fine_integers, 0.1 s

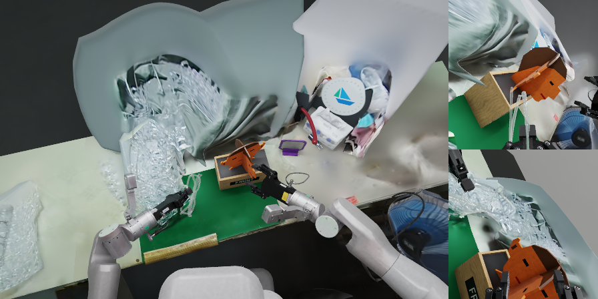R 415 -119 235, 64 73 -24, 61 -29 74, 54. L 402 87 176, 59 -79 -18, -43 -50 75, 3. Camera 73 -12 1133, 44 -2 -90, -6 -100 -1
41522,-11913,23547,16090,18686,19276,5424,40183,8732,17605,18608,-503,9604,315

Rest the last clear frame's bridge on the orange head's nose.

41548,-10711,24428,14397,20177,18100,5488,40178,8729,17611,18612,-509,9588,0
